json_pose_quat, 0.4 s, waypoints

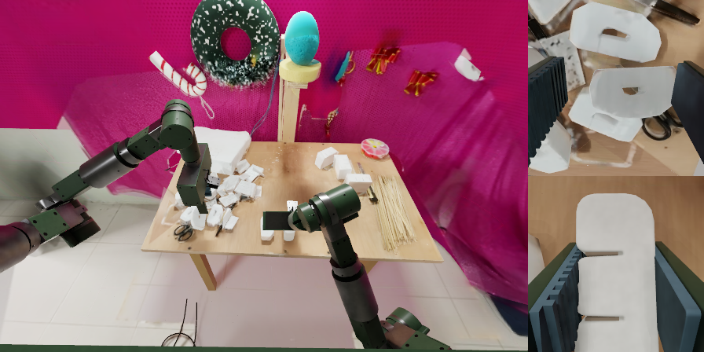R 507 -67 36, 51 1 -86, 0 -100 -1, 28. L 545 176 89, 0 0 -100, -100 -1 0, 56. Base. Head 0 46. Camera 142 2 608, 70 1 -72, 1 -100 0
{"right": {"position": [0.507, -0.067, 0.036], "rotation": [0.006, -0.965, -0.001, -0.263], "gripper": 0.028}, "left": {"position": [0.545, 0.176, 0.089], "rotation": [0.002, 0.711, -0.703, 0.001], "gripper": 0.056}, "base": [0.000, 0.000, 0.000], "head": [0.000, 0.799]}

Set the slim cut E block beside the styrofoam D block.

{"right": {"rotation": [0.003, -0.965, -0.003, -0.262], "gripper": 0.057}, "left": {"rotation": [0.002, 0.712, -0.703, 0.000]}, "base": [0.000, 0.000, -0.001]}
